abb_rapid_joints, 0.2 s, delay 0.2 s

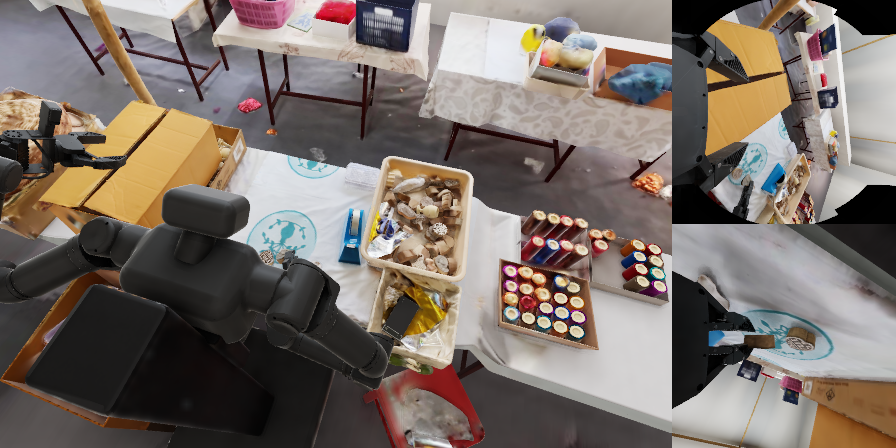R joints 3 -45 81 -126 103 59 33, 280 -50 50, 84 29 -46, 32 42 85, 23. L joints 64 48 119 -137 83 74 -43, 267 429 430, 75 -32 -58, -41 -91 -2, 108. Camera -215 -385 1190, 50 17 -85, 33 -95 0
T_ROB_R: MoveAbsJ [3.3,-45.2,81.4,-125.6,103.3,58.9,33.0], vmax, fine, tool0;
T_ROB_R: g_MoveTo 22.9;
T_ROB_L: MoveAbsJ [63.6,48.2,119.4,-136.9,83.1,73.7,-42.8], vmax, fine, tool0;
T_ROB_L: g_MoveTo 108.0;

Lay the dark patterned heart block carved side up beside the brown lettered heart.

T_ROB_R: MoveAbsJ [3.4,-45.0,81.4,-125.0,102.5,59.0,31.8], vmax, fine, tool0;
T_ROB_R: g_MoveTo 0.0;
